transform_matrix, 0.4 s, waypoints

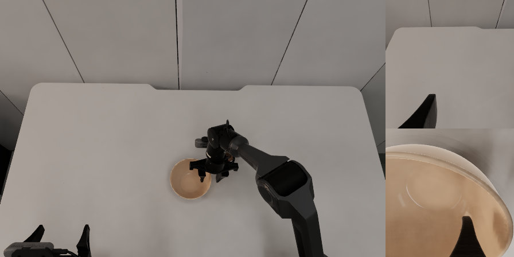R 303 -66 61, -27 13 -96, 0 -99 -13, 45. L 114 298 300, 88 -3 -47, -2 -100 3, 100. Camera 24 14 1043, 42 -3 -91, -2 -100 2
right matrix: 0.964 0.000 -0.265 0.303 0.036 -0.991 0.129 -0.066 -0.263 -0.134 -0.955 0.061; gripper: 0.045
left matrix: 0.469 -0.017 0.883 0.114 0.014 -1.000 -0.027 0.298 0.883 0.026 -0.468 0.300; gripper: 0.100

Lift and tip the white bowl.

right matrix: 0.964 0.003 -0.264 0.302 0.038 -0.991 0.129 -0.067 -0.261 -0.134 -0.956 0.059
